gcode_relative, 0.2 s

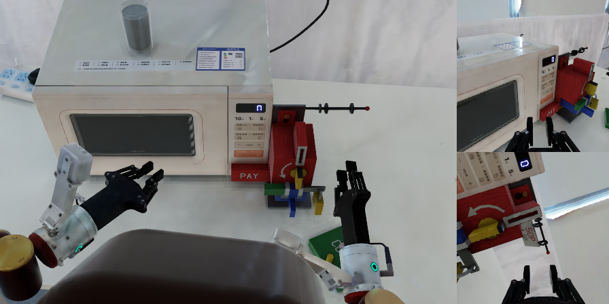R 536 -187 185, 98 9 15, -12 -28 95, 28. L 491 149 211, 80 -58 -14, -59 -81 -1, 18. Camera -46 -22 939, 63 5 -78, 8 -100 0

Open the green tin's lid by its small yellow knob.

T1 G91 G1 X-13.5 Y-0.8 Z-3.3 A7.1 B3.8 C2.5 S26.0
T2 G91 G1 X0.0 Y0.0 Z0.0 A0.0 B0.0 C0.0 S18.8
